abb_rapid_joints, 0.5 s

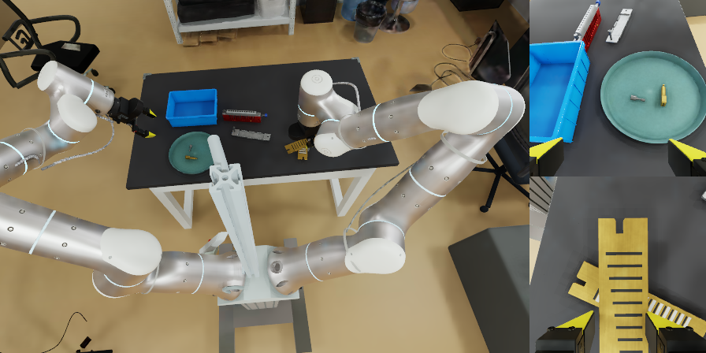R joints 55 -28 -44 140 -52 53 -48, 514 -254 68, 10 -4 -99, 96 28 9, 42. L joints 15 -12 2 107 14 40 103, 597 383 162, 14 -51 -85, -99 -2 -15, 85. Camera -173 -29 1036, 48 -3 -88, -9 -100 -2
T_ROB_R: MoveAbsJ [55.1,-27.6,-44.5,139.9,-52.2,53.1,-48.2], vmax, fine, tool0;
T_ROB_R: g_MoveTo 41.8;
T_ROB_L: MoveAbsJ [15.5,-11.9,2.1,107.2,14.5,40.3,102.8], vmax, fine, tool0;
T_ROB_L: g_MoveTo 84.6;

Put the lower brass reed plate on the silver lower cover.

T_ROB_R: MoveAbsJ [55.1,-27.5,-44.3,139.7,-52.3,53.2,-48.1], vmax, fine, tool0;
T_ROB_R: g_MoveTo 0.0;
